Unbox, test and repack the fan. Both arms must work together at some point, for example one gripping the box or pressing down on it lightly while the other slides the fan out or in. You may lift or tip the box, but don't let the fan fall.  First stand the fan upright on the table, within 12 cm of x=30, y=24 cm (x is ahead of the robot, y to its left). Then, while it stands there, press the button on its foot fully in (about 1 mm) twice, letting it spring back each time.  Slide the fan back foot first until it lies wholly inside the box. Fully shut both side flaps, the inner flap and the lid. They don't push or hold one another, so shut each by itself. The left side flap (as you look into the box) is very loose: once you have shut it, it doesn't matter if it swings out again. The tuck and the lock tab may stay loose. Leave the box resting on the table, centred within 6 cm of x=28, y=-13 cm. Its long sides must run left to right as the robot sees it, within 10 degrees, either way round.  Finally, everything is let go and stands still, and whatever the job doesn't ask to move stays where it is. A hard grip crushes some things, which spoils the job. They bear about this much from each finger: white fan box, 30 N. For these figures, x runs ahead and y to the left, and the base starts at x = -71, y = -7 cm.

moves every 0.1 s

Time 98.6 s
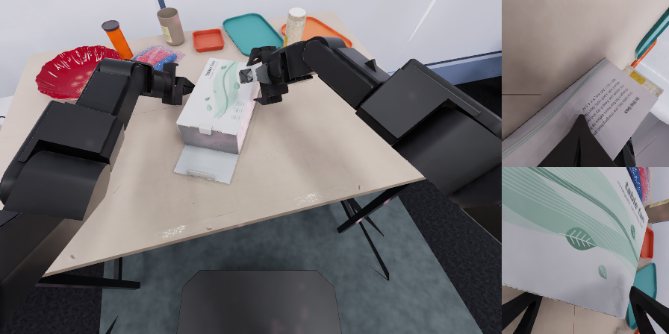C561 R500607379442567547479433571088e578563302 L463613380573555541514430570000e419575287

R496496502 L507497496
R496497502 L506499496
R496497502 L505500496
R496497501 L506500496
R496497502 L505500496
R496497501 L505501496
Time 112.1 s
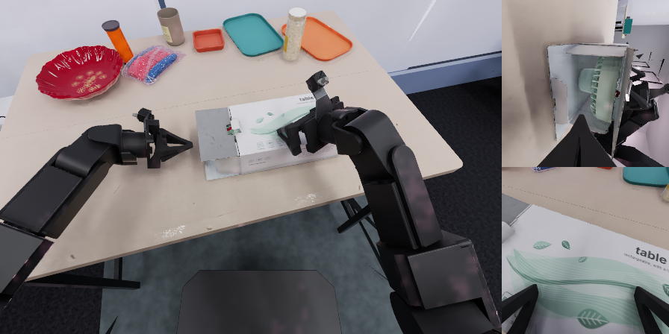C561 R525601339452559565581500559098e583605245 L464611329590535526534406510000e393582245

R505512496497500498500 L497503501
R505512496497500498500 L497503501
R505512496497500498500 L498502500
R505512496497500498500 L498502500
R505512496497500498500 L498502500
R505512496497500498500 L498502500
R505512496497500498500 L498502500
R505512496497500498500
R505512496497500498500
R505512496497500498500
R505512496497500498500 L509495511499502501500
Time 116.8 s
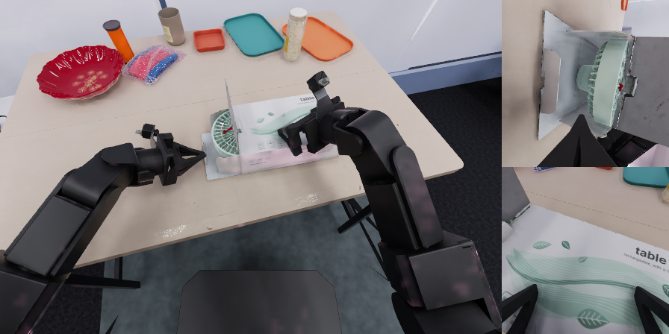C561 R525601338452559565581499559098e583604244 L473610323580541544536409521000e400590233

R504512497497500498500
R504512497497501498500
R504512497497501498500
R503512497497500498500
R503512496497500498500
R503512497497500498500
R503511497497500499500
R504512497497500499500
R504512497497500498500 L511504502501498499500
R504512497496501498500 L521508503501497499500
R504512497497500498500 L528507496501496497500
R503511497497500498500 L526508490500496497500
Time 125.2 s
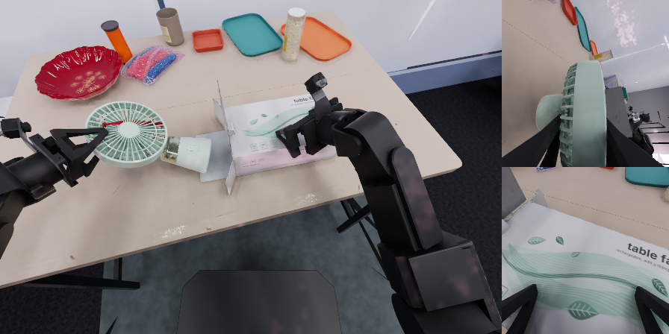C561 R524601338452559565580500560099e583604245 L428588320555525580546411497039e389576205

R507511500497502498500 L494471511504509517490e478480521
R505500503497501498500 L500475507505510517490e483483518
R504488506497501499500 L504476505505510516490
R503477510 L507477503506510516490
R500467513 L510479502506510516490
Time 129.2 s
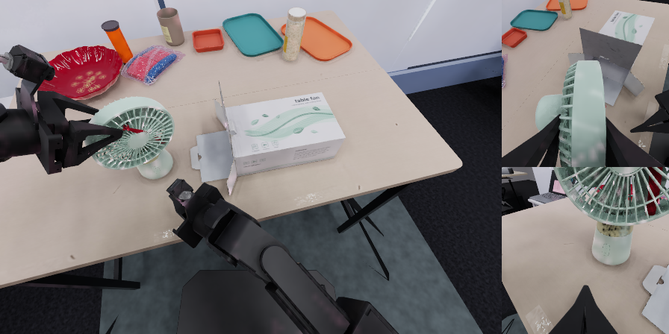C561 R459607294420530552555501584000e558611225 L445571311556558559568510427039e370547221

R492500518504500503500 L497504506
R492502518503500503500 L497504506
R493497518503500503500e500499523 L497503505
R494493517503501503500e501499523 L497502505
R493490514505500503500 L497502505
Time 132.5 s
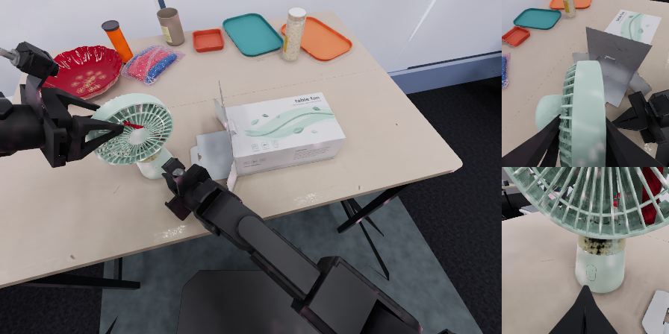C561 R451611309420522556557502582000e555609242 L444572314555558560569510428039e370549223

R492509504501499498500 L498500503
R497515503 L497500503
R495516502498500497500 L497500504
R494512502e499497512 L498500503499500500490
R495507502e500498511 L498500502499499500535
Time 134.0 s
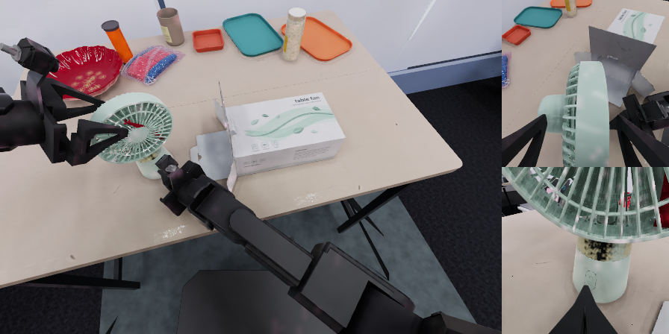C561 R447613312420523555557500582000e554607249 L443572316554559560569510428073e370549225

R501502499
R501502499
hold
hold
hold
hold
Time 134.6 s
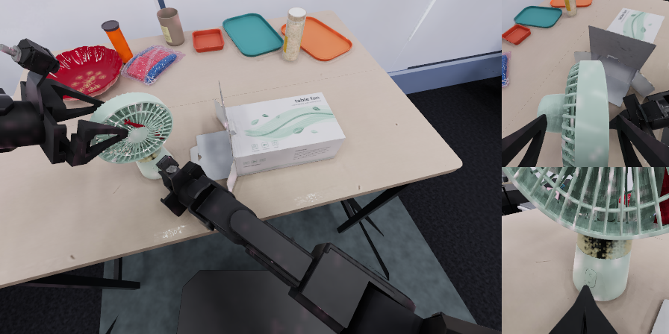C561 R447613311420524555557500582000e554607249 L443572315554559560569509428073e370549224

R498501502 L502499498497500498487
R497501504 L503499496495500496487
R496500506 L501499498498500499460
R494498508 L499499500500500500460
R494495507e498497513 L499500501500500501473
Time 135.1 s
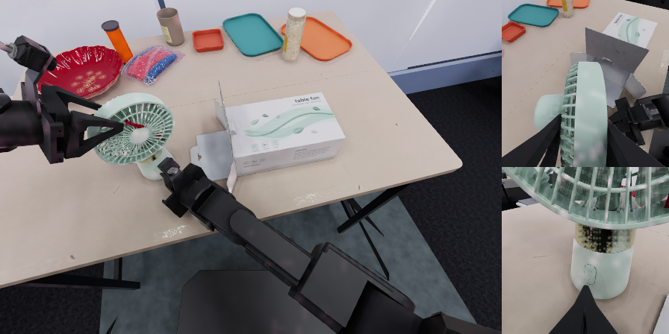C561 R447616312420525555557500582000e554607249 L444572314557559557569503428040e370549224

R495492506e499497513 L499501500500500501480
R496491504 L499504500500500501480
R499495504 L499507500500500501480
R499495504 L500509500
R499495504 L499508500
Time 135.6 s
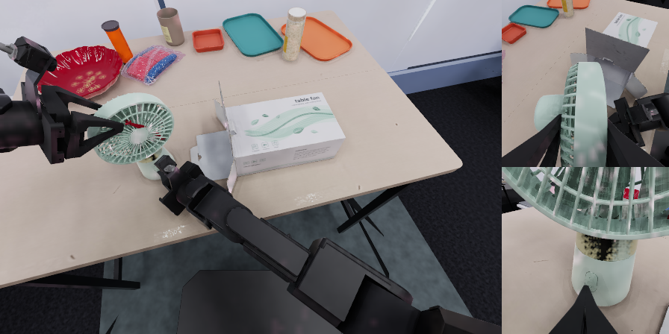C561 R446615312420524555556500583000e554607252 L444572315557558558569504428040e370549224

R499496503e502498508 L499507500
R499497502e502498506 L499507499
L499507499
L499507499
R502501501 L499506499
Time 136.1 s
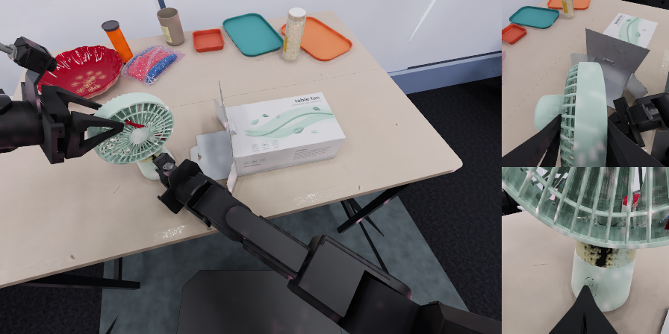C561 R446613313420524555556500583000e554606254 L444572315557558558569505428040e370549224

L499507499
L500506499
L500506499
L500506499
L500506499
L500506499
L500506499
R499500502 L500506499
R498500505 L500506499
R496499507 L500506499
R495500508 L500506499
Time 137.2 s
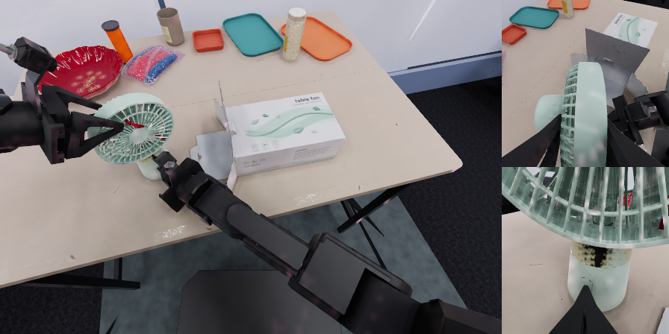C561 R446614314420524555557499582000e554606254 L444572315557558558569505428040e370549224

R495500505e498496511 L500506499
R495500503e498497509 L500506499
R497500503 L501506498
R498500501 L501506498
R498500502 L502506497
R498500502 L501506497
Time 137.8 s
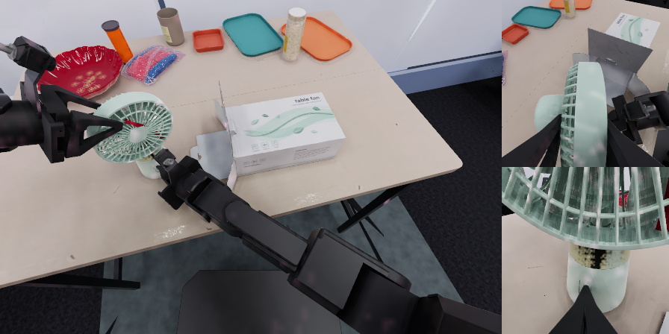C561 R445614315420524555557500582000e554605256 L443572315556558559570505428040e370549224

R498500502 L502506497
L502506497
L502506497
L502506497
L502506497
L503506497
L503506497
R501500497 L503506496
R502499494 L503506496
R504498492500499501500 L503506496
R503498492 L503506496
R503498494e507500502 L503505496
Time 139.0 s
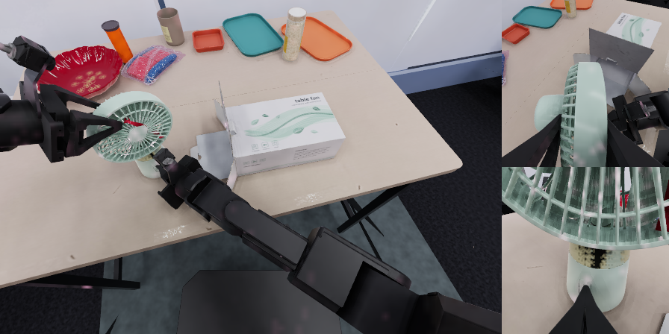C561 R445614315420524555557500582000e554605257 L443572316556558559570505429040e370549224

R503498494e507500502 L503506496
R503498494 L503506496
R502496496 L503506496
R501495495 L503506497
R501497496 L503506496
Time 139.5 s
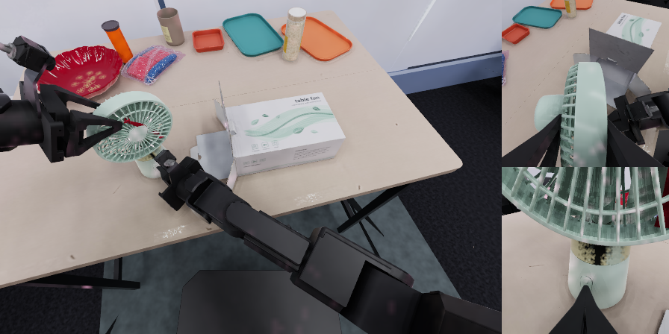C561 R446613315420524555556500583000e555605258 L443572315556558559570505429040e370549224

R501499496 L503506496
R500501497 L503505497
R500501498 L503505497
L503505497
L503506496
L503505497
L503506496
R498501502 L503506496
R497502505 L503506496
R497503505 L503506496
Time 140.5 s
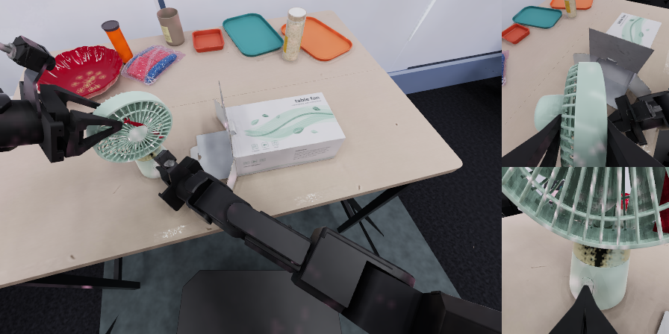C561 R446613314419523554556500583000e556605258 L443572315556558559570505429040e370549224

R496504506 L503506496
R494504508499499499500e496495514 L503506496
R494502508e497494515 L503505497
R496500507 L503506496
R499503504 L503506496
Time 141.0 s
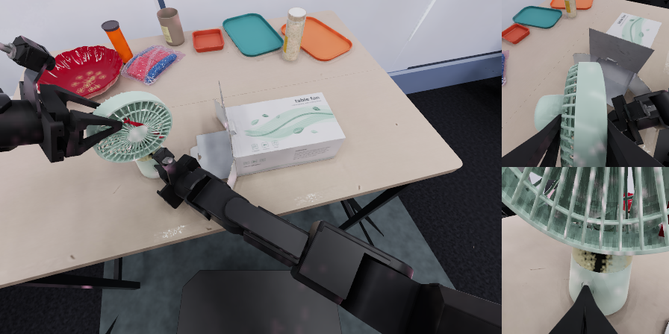C561 R444613315418523553555500584000e555603261 L443572316556558559570505429040e370549224

R499504504 L503506496
R499503504 L503506496
R499503504 L503506496
R499503503 L503506496
R499503503 L503505496
R499503503 L503506496
R499503503 L503506496
R499503503 L503505496
R499503503 L503505496
R499503503 L503505496
R499503503 L503506496
R507498491 L503506496
R515494480 L503505496
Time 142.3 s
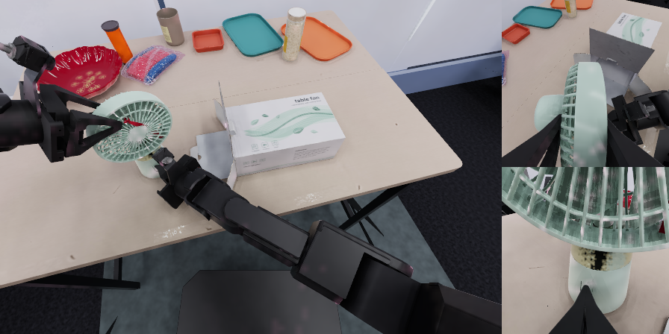C561 R445613315419524554555500583000e556604260 L443572316556558559570505429040e370549224

R519488472500500500500 L503505496
R520483467499500500500 L503505496
R518475468500500500500 L503506496
R518468469500500501500 L503506496
R513476477 L503505496
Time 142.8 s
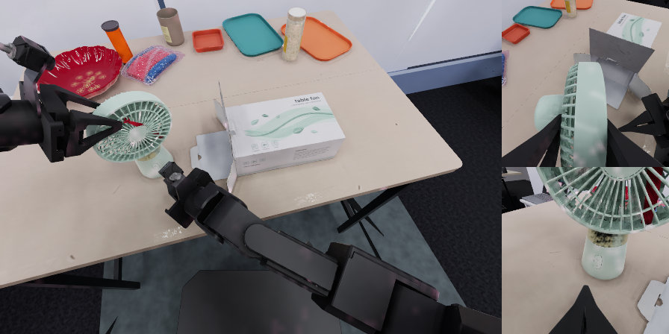C561 R454607303421529554556499583000e565606252 L443572316556558559570505429040e370549224

R515478479500501502514 L502498498496499498490
R521479477499502499506 L501491499494498495490
R525475471498501500505 L501484500494497495490
R517479479 L501486501498498497490
R521480487500502501509 L502480503500499497490
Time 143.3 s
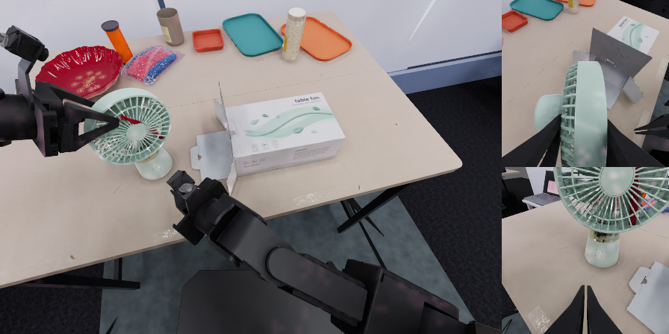C561 R463600295424533555559500581004e571607246 L442571315557560556574492433040e370549225

R531484491499504498509 L501473504499498495490
R538482489498505499506 L500468505500498496490
R527486493499503500500 L500470506503499498490
R527486499499504501514 L500469508504497496490
R534489505499506500513 L501469507502495492490
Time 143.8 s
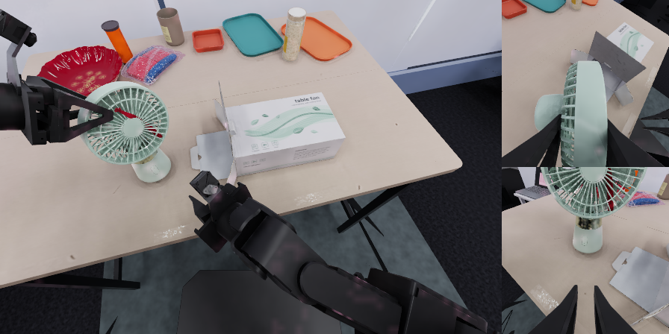C561 R476596292428538559563500577020e579606243 L441568316558562553577479440040e370548226

R543489505498508499508 L501467507502495491490
R530492502498505499500 L502467506505497494490
R528488502499505500514 L502470505506497494490
R534489503499506499513 L503471504504495491490
R543489505499507499508 L504473504503494489490
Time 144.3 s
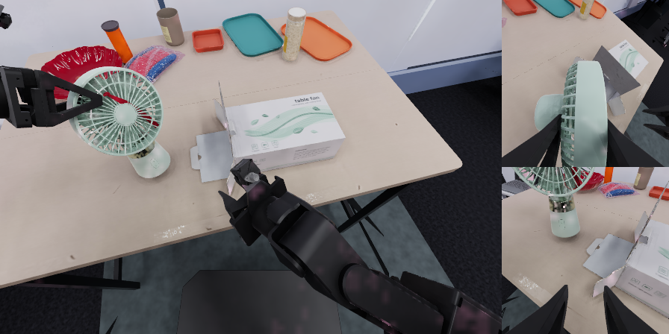C561 R491594295436543564571499571036e588604240 L439563318559558556580466451040e370548225

R530492502499505500500 L507478501504498493490
R527491506499505500515 L507480500504498492490
R530491510497505499515 L505478500502495490490
R540490515498507497509 L505478501502494489490
R528490512501505498500e515494496 L506478500504498493490
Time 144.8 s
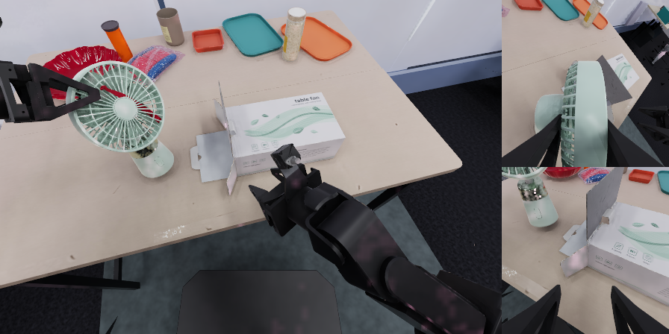C561 R506594299444550566577500564051e598600239 L439562319561553558579452461040e372552224

R519489518501503500516e508495504 L506478500504497493490
R518493526498504500516 L504480501503495490490
R523493536499505497510 L505479500503495489490e508519497
R519496527500504497500 L505480500504497493490
R517500527499504497515 L506478500505497492490
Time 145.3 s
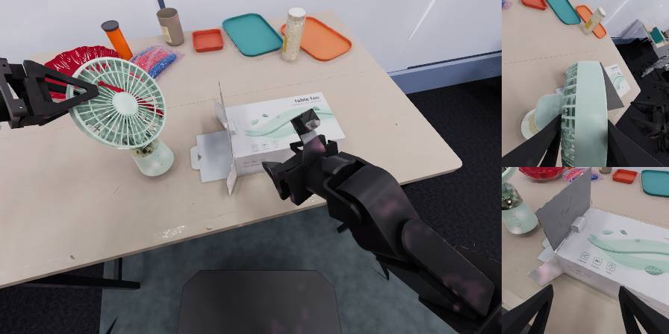C561 R513591309448553567579501561069e601597245 L438562320562548561575440471040e374558223

R514502530497503497515 L504479500503495490490
R518501541499504496509 L504479500503494489490
R515499531500504497500 L505480499504497493490
R516503528498504497515 L505479500505497493490
R515503531497503497515 L504480500504495491490
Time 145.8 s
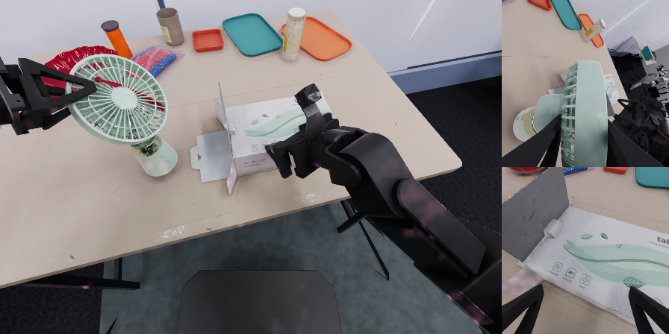C561 R517593322452559565581502559090e602594253 L438562320562543565568429482040e377563221

R519500542498505496509 L505480500504494489490
R516499530499504497500 L506480498505497492490
R512507520499503498505 L505480499505495490490
R510513516499502499505 L503481499503492485490
R510517513 L505483498503491482490
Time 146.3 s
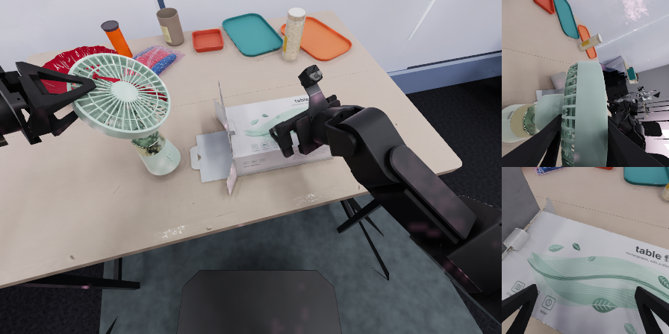C561 R521596334456562565583501556099e602591259 L438562321562533572553415494040e383572219

R508515508 L505484498504490483490
R506515503 L505484498505490483490
R505517500 L506484497506491482490
R505521498 L506486497506490482490e542540492
R505521497 L505487497506490482490e547540492
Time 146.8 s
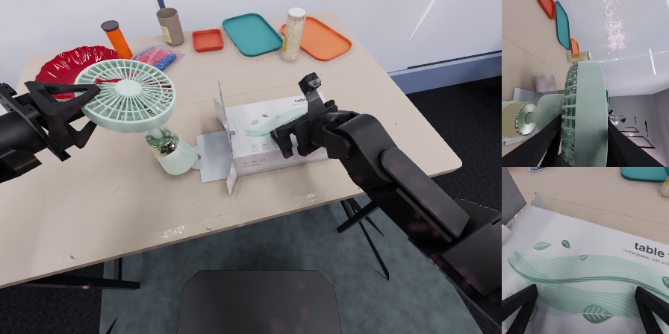C561 R522600336456560567584501555099e602592258 L440565320556517581524403504040e399588214

R505515498 L505485497508489482490
R505512497498500498500 L502487496507489483490
R505512497497500498500 L504488495507490483490
R505512497497501498500e499504493 L504489496507489483490e558527494
R506512498498501498500e499504493 L507494497507491487490e555523495
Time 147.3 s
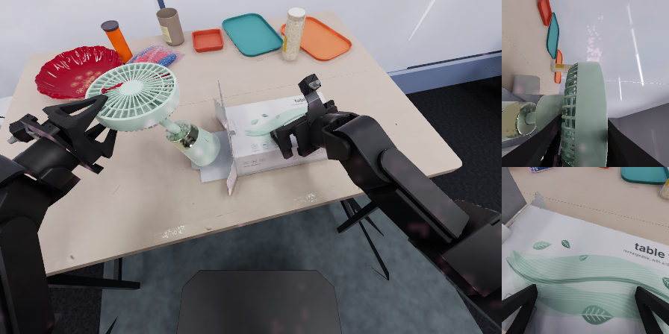C561 R522601336456559567583500555099e602592258 L442569320542500591494400503040e422602208

R505512497497501498500 L509500499507493491490
R504512497497501499500 L510505501505497496490
R504511498497501499500 L511512503502499498490
R504511498497501498500 L502511502502499500490
R504511498497501498500 L491508499503499502490
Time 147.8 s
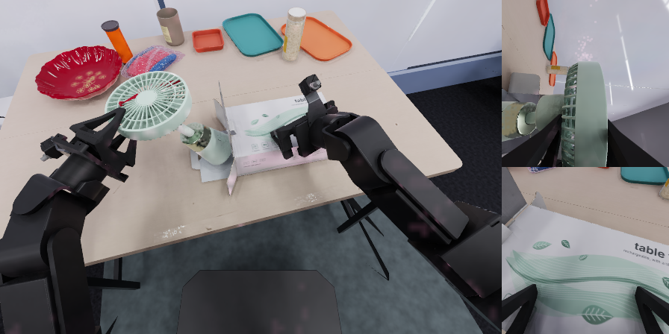C561 R522601336456559567583500555099e602592257 L446575319540494592489401498040e433605203

R504511498497501499500 L478515497501499504490
R504511498497501499500 L467523497498498506490
R504511498498501498500 L465525498496496505490
R504511498498501498500 L478532500496497505490e497497493
R504511497497501499500 L494533502499499506490
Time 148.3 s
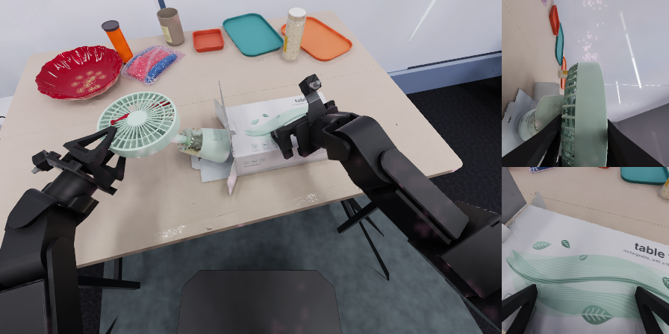C561 R522601337456559567583500555099e602592257 L437587317539498592498400499039e431603198

R504511497497501499500 L499529503499499503490
R504511497497501499500 L511526505499499502490
R504511498497501498500 L519522507500499503490
R504511498498501498500 L522517508501500501490
R503511497497501499500 L523513508501500501490
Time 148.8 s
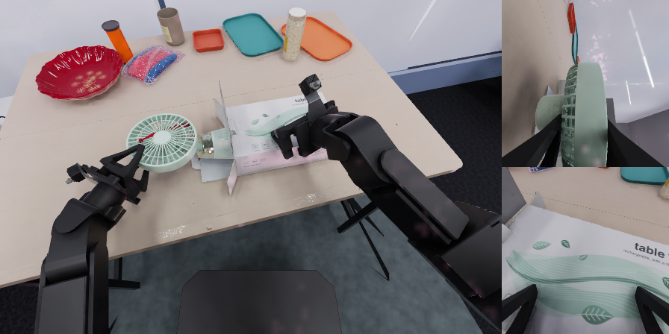C561 R522601337456559567583500555099e602592257 L444602319539505592504400503039e436604197

R503511497497501499500 L522508509501499502490
R503511497497501499500 L521503509
R503511497497501499500 L516497509503500501490
R503511497497501499500 L512495509503499501490
R503511497497500499500 L511497509
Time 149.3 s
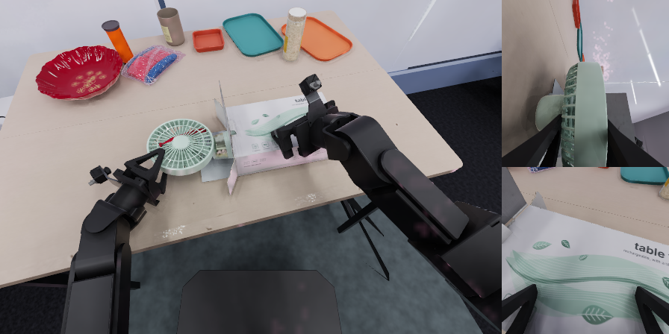C561 R522601337456559567584500555099e602592257 L452606320538506592508400503039e440605198

R503511497497500499500 L512498509
R504511498498501498500 L511499509501501500490
R504511498498501498500 L509500508
R503511497497501499500 L508501508
R503511497497501499500 L509503508
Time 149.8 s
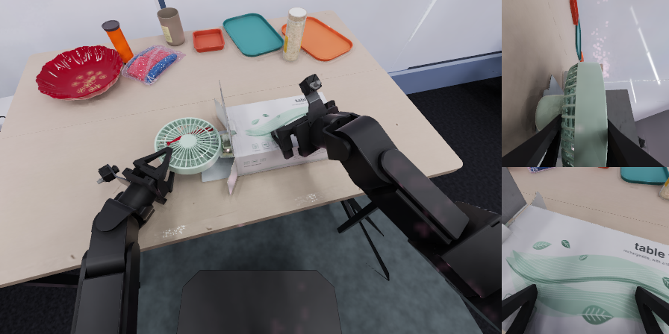C561 R522601337456559567584500555099e602592257 L456606321538505592508400502039e442605199

R503511497497500499500 L509504508
R503511497497500499500 L506503507
R504511498498501498500 L503503507
R504511498498501498500 L502503507
R503511497497501499500 L502503506
R503511497497500499500 L502503506
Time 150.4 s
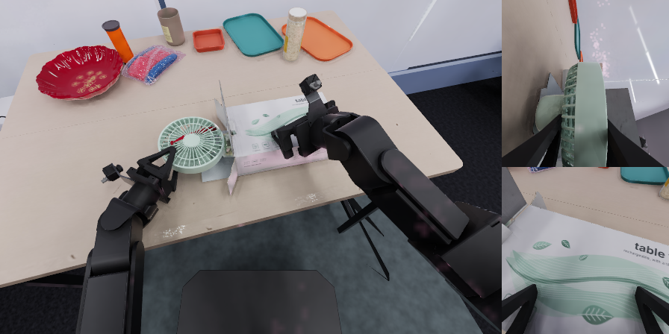C561 R522601337456559567584500555099e602592257 L457606321539504592508400501039e443606199

R503511497497500499500 L502503506
R504511498497501498500 L501503505
R504511498497501498500 L499502504
R503511498 L499502503
R503511497 L499502503
R503511497 L498502503
R503511497 L498502503
R503511497 L498502503
R503511497 L498502503
R503511497 L498502503
R503511497 L498502502
R503511497 L498502503
R503511497 L505502505
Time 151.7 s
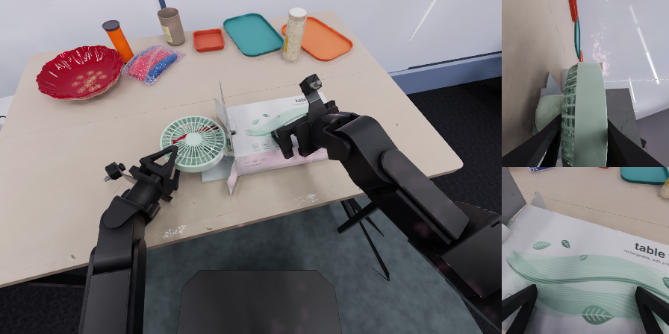C561 R522601337456559567584500555099e602592257 L458607322539504592508400501039e444606201

R503511497 L512503508
R503511497 L519503509500500498490
R502511497 L519503509
R502511497 L520502509
R502511497 L522502509500500498490e502503509
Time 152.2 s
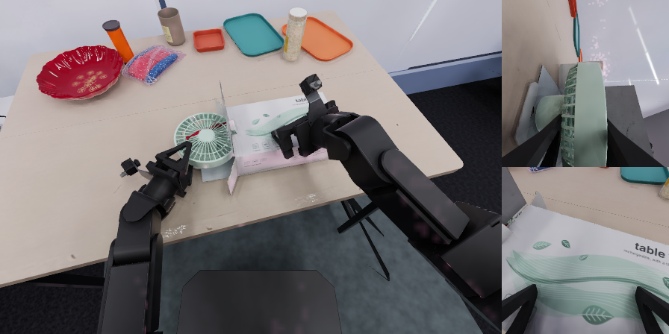C561 R522601337456559567584500555099e602592257 L466607326538503593507400501039e448607203

R502511497 L525502508500500496490e502503509
R502511497 L526502506500502496490
R502511497 L524502506500501496490
R502511497 L525501507500500496490
R502511497 L517501506501501498514e500502508
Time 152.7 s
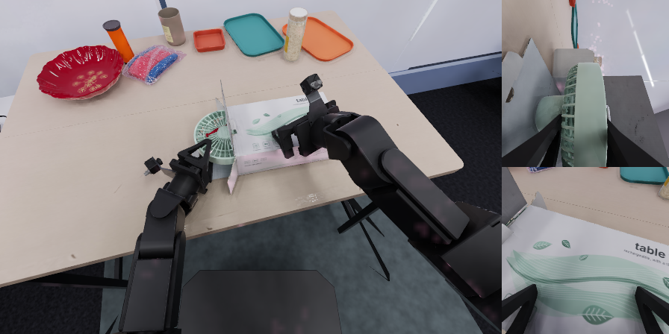C561 R523601337456559568584500554099e602592257 L477608328538501593502400500040e451608206

R502511497 L509500504e493501507
R501511497 L500500502
R502511497 L491495503501499501490
R501511497 L491494503501499501488
R502511497 L492494503501499501492
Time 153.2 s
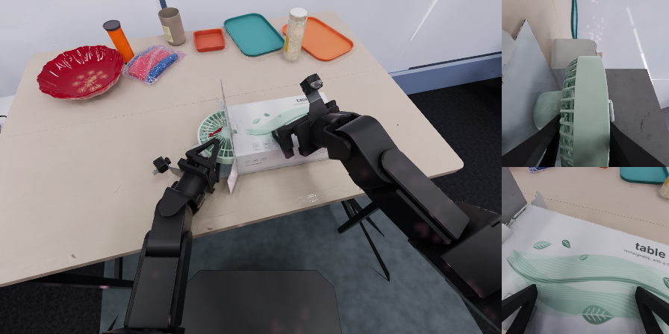C561 R523601337456560568584500554099e602592257 L480608328540501592501400501041e451609207

R502511497 L493498502
R501511497 L494498502
R502511497 L494498502
R501511497 L495498502501499500520
R502511497 L497498501501499500520
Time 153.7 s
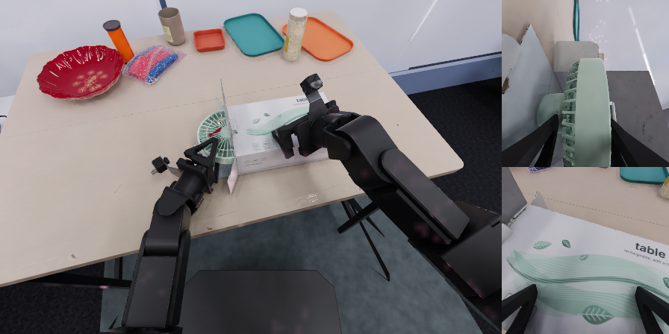C561 R523601337456560568584500554099e602592257 L479609328540502592501400502053e450609207

R502511497 L498496501502500500513
R502511497 L499496501
R502511497 L498496501
R502511497 L499497501
R502511497 L499498501
R502511497 L489497498498507501500
